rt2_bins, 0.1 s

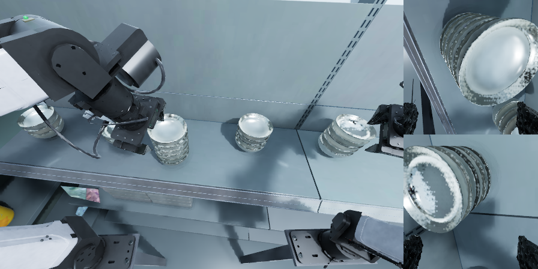R 231 -442 192, 42 -17 -89, -84 30 -45, 80. L 226 152 218, 32 -17 -93, 88 -31 36, 80. Camera -35 44 527, 64 -3 -77, -3 -100 2

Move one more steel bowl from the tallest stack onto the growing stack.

0 131 125 122 128 128 127 38 129 127 122 128 129 128 39
